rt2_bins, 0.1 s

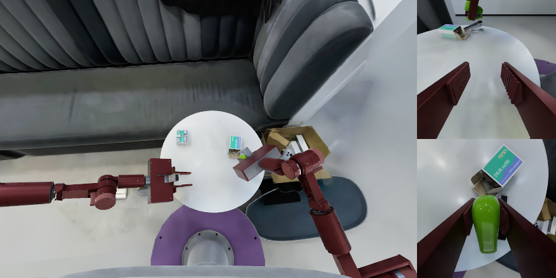R 428 -150 70, 34 24 -91, 58 -81 0, 26. L 340 84 65, 11 -86 -50, -99 -13 0, 41. Base. Head 0 69. Camera 225 0 824, 36 0 -93, 0 -100 0

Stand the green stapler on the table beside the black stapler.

0 136 113 128 128 128 104 255 128 128 128 128 128 128 144 128 128 128 128 128
